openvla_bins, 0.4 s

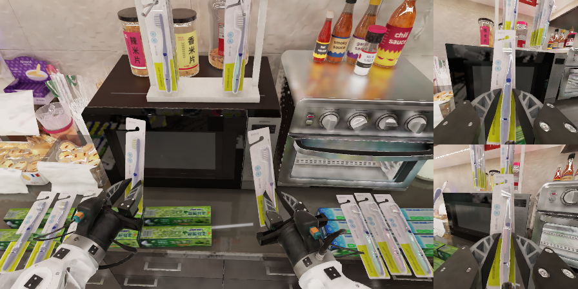R 126 110 597, -29 -61 73, 96 -22 20, 20. L -194 89 621, 30 -62 72, 95 17 -25, 20. Camera 696, 0 -74 -68

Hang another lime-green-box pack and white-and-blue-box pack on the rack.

89 90 138 180 144 165 0 166 100 125 180 109 105 0
